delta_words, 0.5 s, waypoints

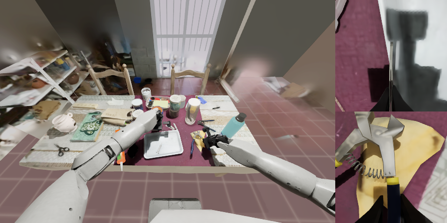R 287 759 360, -18 88 45, 92 -1 39, 19. L -84 765 470, 0 100 0, -1 0 -100, 3. Base. Camera 827, -1 75 66, 100 1 0

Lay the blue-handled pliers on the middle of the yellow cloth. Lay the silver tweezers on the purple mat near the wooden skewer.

R right 4 down 1 away 15 tipaway 0 close 19 L left 20 down 9 away 16 ccw 6 close 3 B500500500
